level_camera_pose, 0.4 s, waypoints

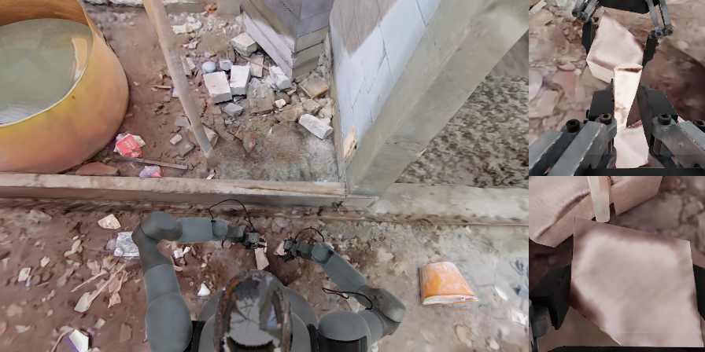R 102 1512 292, -59 78 22, 36 0 93, 75. L 24 1419 294, 76 65 -9, -12 0 -99, 17. Camera 1577, 1 90 43, 100 -1 0
R525878323441578522536500593075 L506855323576565491488500401017

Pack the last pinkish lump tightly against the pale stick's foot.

R521877325439577520531500595035 L506855323576565491488500401000
